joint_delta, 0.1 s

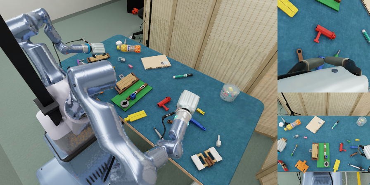R joints -14 -93 67 -82 -162 36 43, 377 -322 164, 29 49 -82, 89 18 43, 0, tips -6 84 129, -3 110 135, -12 86 85, -30 85 81, -49 91 78. L joints -34 -76 1 -75 62 53 54, 429 432 59, 19 46 -86, 92 -38 0, 51, tips -8 59 136, -7 131 144, 5 86 86, 23 87 81, 41 93 79. Camera -130 -521 780, 49 47 -73, 68 -73 0

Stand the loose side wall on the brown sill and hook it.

Rt500500500i500500500 L507458507557520499476498t500500500i500500500
